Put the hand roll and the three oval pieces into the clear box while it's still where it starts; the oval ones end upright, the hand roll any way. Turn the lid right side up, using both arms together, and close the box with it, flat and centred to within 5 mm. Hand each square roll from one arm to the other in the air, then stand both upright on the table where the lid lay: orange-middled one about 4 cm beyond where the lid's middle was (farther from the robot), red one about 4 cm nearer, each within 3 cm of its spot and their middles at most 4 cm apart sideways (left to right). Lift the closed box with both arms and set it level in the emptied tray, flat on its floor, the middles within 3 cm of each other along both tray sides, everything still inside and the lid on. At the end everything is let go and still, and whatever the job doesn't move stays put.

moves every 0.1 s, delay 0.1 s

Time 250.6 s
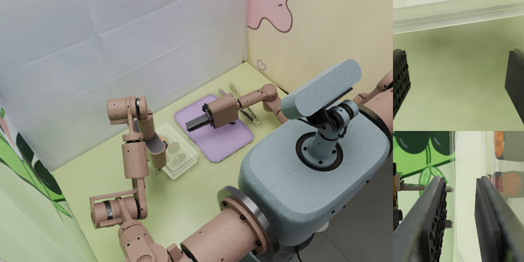C555 R488773443409521463517597515016e599757413 L460779405500600499553500415057e455733346

L502493487500512500500
L501496491500508500500
L503496492500508500500
L506495490500511500500
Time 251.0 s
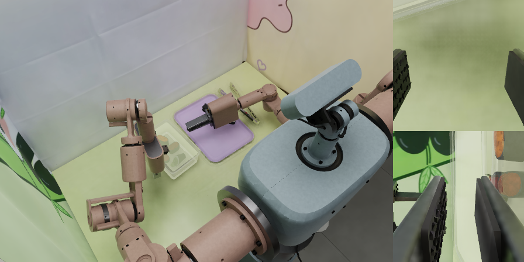C555 R488773443409521463517597515016e599757413 L461777401500600500540500408057e452734345

L507495488500512500500e490501495
L503497492500507500500e490499496
L504497493500508500500
L508497492500511500500
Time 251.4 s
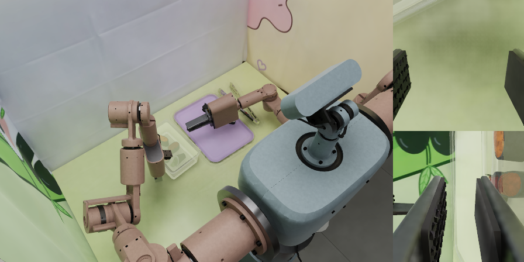C555 R488773443409521463517597515016e599757413 L463775397500600499527499404057e450734343

L510497491500513500500
L511497492500513500500
L512498493500512500500
L513498493500512500500
